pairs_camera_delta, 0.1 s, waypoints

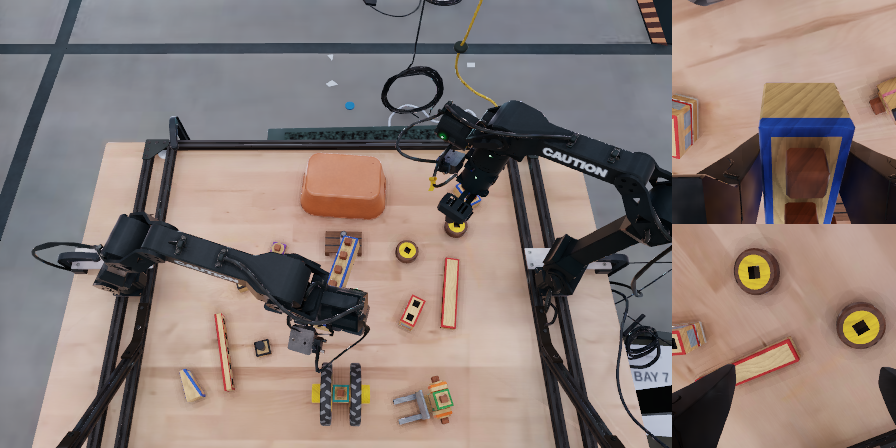R 249 -36 941, -13 52 84, 60 -64 49, 74. L -18 166 878, 22 32 92, -94 -19 29, 31. Camera 1021, -1 -41 -91

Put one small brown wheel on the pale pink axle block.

R: position x=+25 y=-5 z=+50 rotation rx=+4.1 ry=+12.4 rz=+11.6 grip=+1 | L: position x=-47 y=-27 z=+14 rotation rx=+2.7 ry=-14.0 rz=-15.0 grip=-31
